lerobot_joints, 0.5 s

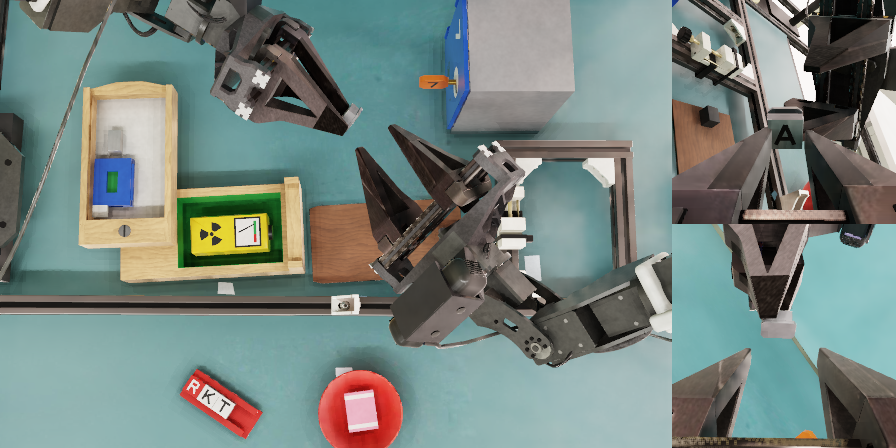R joints 25 17 33 -99 75 104, 13 -23 172, 75 66 -10, 57 -56 59, 38. L joints 31 14 38 -107 64 93, 59 22 169, -49 -85 -19, -63 20 75, 18. Camera -162 14 804, 18 1 -98, 1 -100 -1
{"right_j1.pos": 24.7, "right_j2.pos": 16.7, "right_j3.pos": 32.7, "right_j4.pos": -99.1, "right_j5.pos": 74.9, "right_j6.pos": 103.8, "right_grip.pos": 56, "left_j1.pos": 30.9, "left_j2.pos": 13.6, "left_j3.pos": 38.4, "left_j4.pos": -107.1, "left_j5.pos": 64.3, "left_j6.pos": 93.0, "left_grip.pos": 26}

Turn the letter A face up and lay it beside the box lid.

{"right_j1.pos": 26.9, "right_j2.pos": 7.5, "right_j3.pos": 20.9, "right_j4.pos": -51.7, "right_j5.pos": 87.1, "right_j6.pos": 62.9, "right_grip.pos": 57, "left_j1.pos": 29.1, "left_j2.pos": 25.6, "left_j3.pos": 8.2, "left_j4.pos": -56.6, "left_j5.pos": 71.4, "left_j6.pos": 23.7, "left_grip.pos": 0}
